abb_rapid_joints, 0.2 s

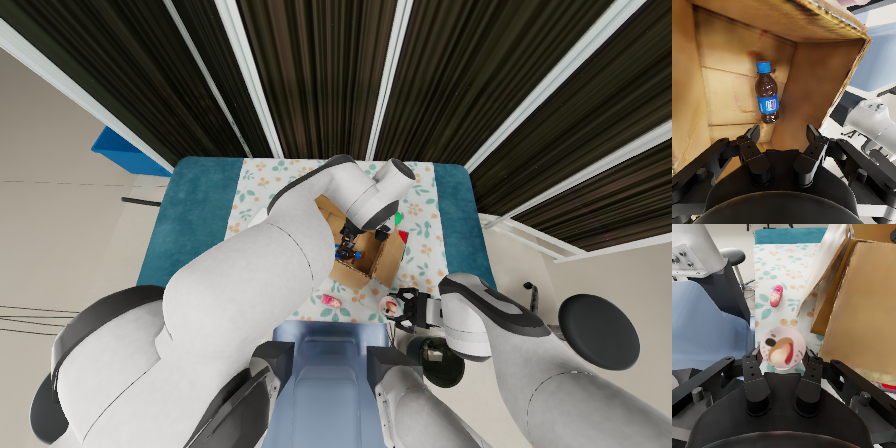R joints -38 -10 22 -173 69 128 156, 257 -202 76, 10 69 -71, 99 -16 -1, 56. L joints -28 23 -9 -103 13 99 16, 450 -23 170, -26 38 -89, -93 15 34, 74. Camera 249 -12 842, 36 1 -93, 5 -100 1
T_ROB_R: MoveAbsJ [-38.2,-10.2,21.8,-172.8,68.7,127.8,156.0], vmax, fine, tool0;
T_ROB_R: g_MoveTo 56.2;
T_ROB_L: MoveAbsJ [-27.6,23.3,-9.3,-103.3,12.6,99.3,15.7], vmax, fine, tool0;
T_ROB_L: g_MoveTo 73.9;

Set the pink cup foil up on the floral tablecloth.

T_ROB_R: MoveAbsJ [-37.8,-6.5,22.1,-172.7,73.4,131.1,152.5], vmax, fine, tool0;
T_ROB_R: g_MoveTo 16.5;
T_ROB_L: MoveAbsJ [-27.5,25.0,-9.0,-104.2,12.9,102.0,15.3], vmax, fine, tool0;
T_ROB_L: g_MoveTo 74.0;
